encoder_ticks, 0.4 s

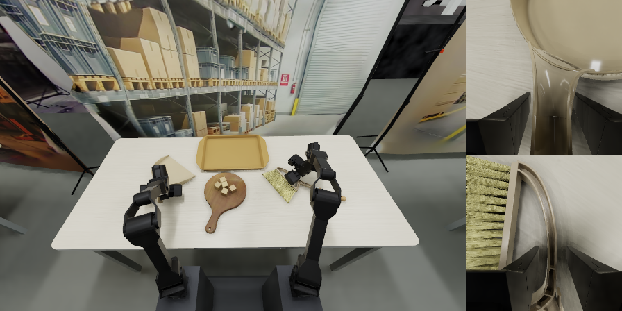R joints -16 133 105 -48 -17 -50, 494 -315 20, 30 21 -93, 59 -81 0, 29. L joints 16 105 58 -12 -16 12, 392 386 30, 40 40 -82, 22 -91 -34, 45. Camera -99 7 836, 68 1 -74, 0 -100 -2
1867,3560,3246,1497,1857,1479,29,2235,3247,2712,1916,1866,2185,45

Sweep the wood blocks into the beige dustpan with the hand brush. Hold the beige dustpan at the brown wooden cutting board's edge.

1867,3561,3245,1498,1855,1476,0,2235,3250,2713,1921,1866,2185,0
